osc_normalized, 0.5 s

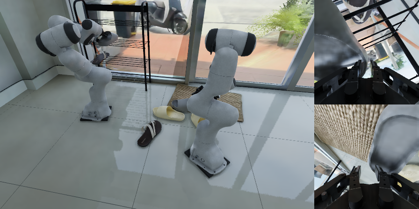R 420 -192 111, 2 79 -61, -87 -29 -40, 36. L 416 652 477, 82 39 -42, -22 89 40, 24. Camera -754 -495 894, 71 38 -59, 48 -88 0

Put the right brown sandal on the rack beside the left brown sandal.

[0.000, -0.002, -0.001, 0.000, 0.000, 0.000, 0.16, -0.342, -0.243, 0.152, -0.050, 0.019, 0.004, 0.44]
